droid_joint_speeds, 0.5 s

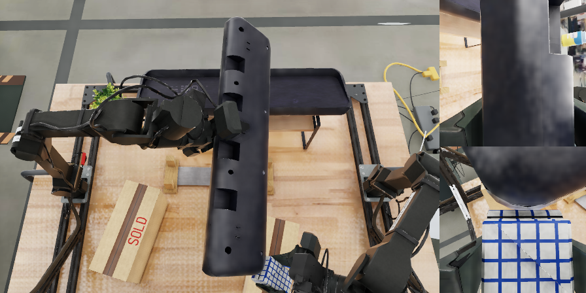R joints 54 106 101 -51 55 65, -259 -80 276, 26 85 -47, 89 -39 -22, 54. L joints -5 98 109 -44 -19 -87, 18 -21 371, 28 -82 -50, -9 -54 84, 55. Camera -305 13 1015, 41 0 -91, 0 -100 0

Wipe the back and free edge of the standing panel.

[-0.10, -0.38, -0.56, 0.52, -0.16, -0.73, 0.51, 0.00, 0.00, 0.00, 0.00, 0.00, 0.00, 0.51]
